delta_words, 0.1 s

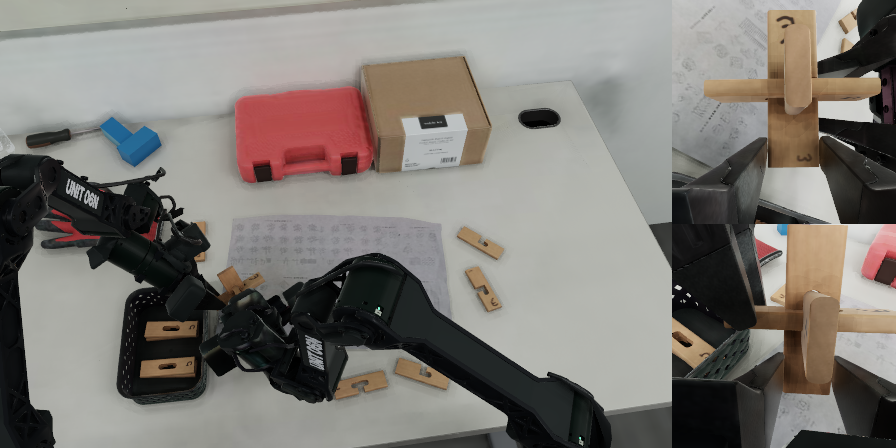R -148 850 416, -44 46 78, 84 -11 54, 28. L -197 827 416, 68 72 -14, 40 -52 -75, 28. Camera 949, 0 83 56, 100 0 0

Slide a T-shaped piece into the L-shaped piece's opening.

R right 0 tipaway 0 open 13 L right 0 close 28
